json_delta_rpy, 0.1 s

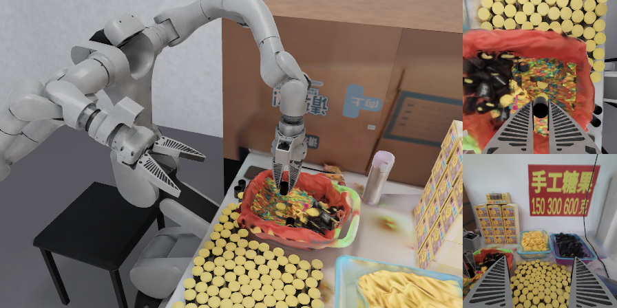R 350 -332 378, 92 1 -38, 0 -100 -1, 119. L 510 -2 134, -1 0 -100, -100 0 1, 28. Camera 670 -939 896, -28 78 -56, 94 34 0

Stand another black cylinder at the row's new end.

{"left": {"position": {"x": -1.0, "y": 0.8, "z": 0.6}, "grip": 0.20}}
